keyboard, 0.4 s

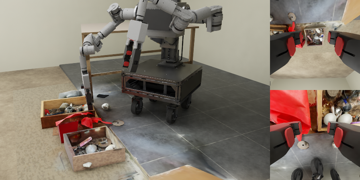R -367 812 1858, 7 100 1, -26 0 97, 106. L -39 404 1517, -22 97 -10, 34 -2 -94, 106. Base. Camera 949, 0 34 94, 100 0 0

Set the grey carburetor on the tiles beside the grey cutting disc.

R> a97 f24 w92 q2 j1 B 0 0 -0.1
